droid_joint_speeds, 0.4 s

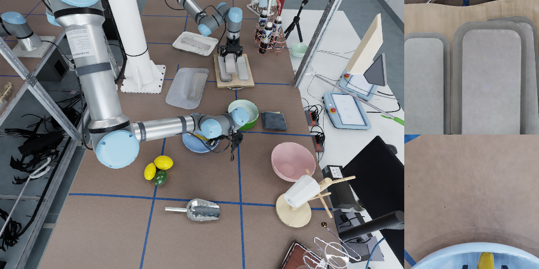R joints 56 -78 84 -82 147 56, 442 -488 27, -38 17 -91, -42 -91 0, 40. L joints -40 -138 -76 -95 -117 26, 555 119 75, 0 0 -100, -100 -6 0, 75. Camera 431 -1119 1007, -3 56 -83, 100 5 0

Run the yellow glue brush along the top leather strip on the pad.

[0.00, 0.00, 0.00, 0.00, 0.00, 0.00, 0.93, -0.11, -0.18, 0.38, -0.16, -0.07, 0.09, 0.17]
